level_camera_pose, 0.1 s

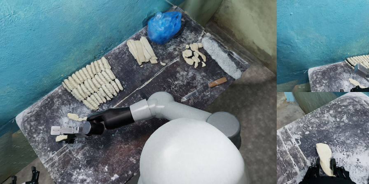R -400 996 126, -76 65 -6, -7 1 100, 27. L -453 772 -50, -43 28 86, 89 0 45, 69. Camera 1021, 0 93 37, 100 0 0
R400749281424565494493501600027 L387693238457528586589500545069

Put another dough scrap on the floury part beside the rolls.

R400750281424565493492500600034
